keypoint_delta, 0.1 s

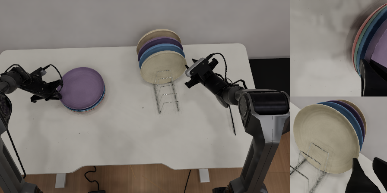R 175 827 505, -41 44 80, 75 -33 57, 29. L -370 928 415, 34 94 10, 86 -35 38, 3. Camera 994, -1 91 41, 100 1 0

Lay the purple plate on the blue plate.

R500500500497501497503498503 L502507499495502498503498501
